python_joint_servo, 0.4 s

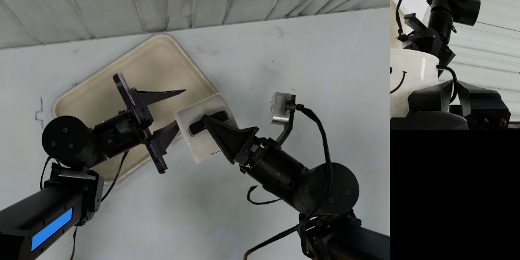R joints 16 112 38 78 -29 79, 417 -28 231, 67 74 5, -17 9 98, 7. L joints -14 133 64 70 57 -152, 467 4 185, 35 -94 0, -83 -31 -47, 37. Camera 260 9 759, 27 -3 -96, -11 -99 0
right.servo_j([0.286, 1.962, 0.662, 1.369, -0.510, 1.373])
right.gripper.move(0.007)
left.servo_j([-0.237, 2.325, 1.122, 1.229, 0.998, -2.652])
left.gripper.move(0.037)

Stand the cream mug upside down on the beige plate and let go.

right.servo_j([0.288, 1.968, 0.674, 1.399, -0.514, 1.350])
right.gripper.move(0.000)
left.servo_j([-0.131, 2.282, 1.005, 1.269, 1.100, -2.635])
left.gripper.move(0.038)
